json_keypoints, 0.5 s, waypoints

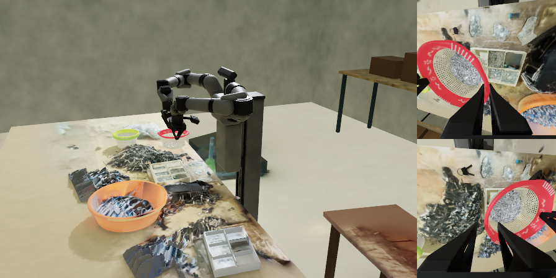R 340 -72 220, -2 22 -97, 1 97 22, 40. L 342 79 210, 0 -22 -97, -1 97 -22, 9. Base. Camera 763 1768 834, -31 -89 -34, -94 33 0
{"right": {"points": [341.7, -99.0, 336.8, 339.1, -101.3, 213.2, 340.0, -43.2, 226.5]}, "left": {"points": [341.1, 106.0, 327.4, 341.4, 93.4, 207.2, 341.6, 65.1, 213.7]}, "base": [0.0, 0.0, 0.000]}

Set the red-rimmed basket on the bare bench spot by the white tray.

{"right": {"points": [341.2, -106.4, 381.1, 338.0, -108.6, 257.4, 338.5, -50.0, 271.0]}, "left": {"points": [340.9, 105.6, 327.9, 340.9, 88.1, 208.7, 341.1, 68.7, 213.2]}, "base": [0.0, 0.0, -0.001]}
